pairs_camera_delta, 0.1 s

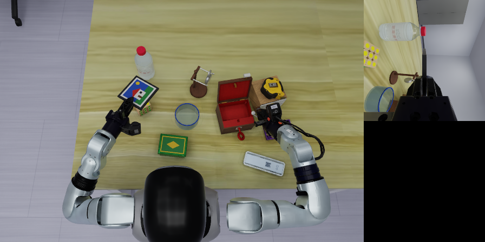R 254 -30 922, -25 -52 81, -96 25 -13, 12. L -152 -61 856, 41 -77 48, 9 -49 -87, 6. Camera 975, 2 -35 -94

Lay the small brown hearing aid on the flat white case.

R: position x=+18 y=+3 z=-22 rotation rx=+7.0 ry=+4.6 rz=-6.9 grip=-12 | L: position x=+0 y=+0 z=+0 rotation rx=+0.0 ry=+0.0 rz=+0.0 grip=-6
